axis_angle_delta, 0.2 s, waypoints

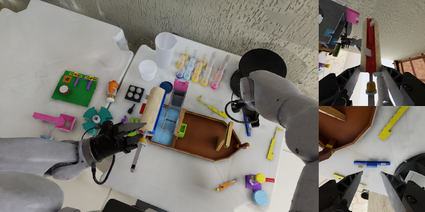R 512 -225 66, 9 -24 -97, 93 37 0, 42. L 252 104 313, 59 -78 22, 8 33 94, 46. Camera 100 12 897, 37 13 -92, 34 -94 0

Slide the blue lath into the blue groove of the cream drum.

right rotation: 0.32 0.92 0.22 0.1; gripper: 4.1
left position: -0.2 0.0 -0.1; rotation: -0.57 0.82 -0.09 0.8; gripper: 0.0
